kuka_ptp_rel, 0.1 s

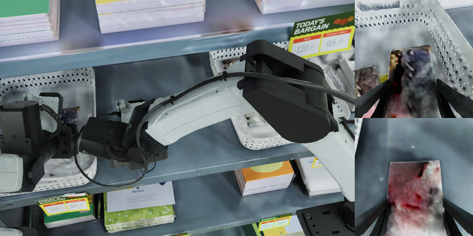R joints 69 129 88 -33 36 64, 257 91 14, 62 -1 -78, 0 -100 1, 75. L joints -9 74 12 24 2 2, 304 256 50, 78 -16 -61, -20 -98 0, 66. Camera -205 86 695, 60 -12 -79, -19 -98 0

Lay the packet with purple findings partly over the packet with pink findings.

R: PTP_REL {A1 0.04, A2 -0.18, A3 0.04, A4 -0.16, A5 0.17, A6 -0.11}
R: GRIP(86.4)
L: GRIP(63.4)
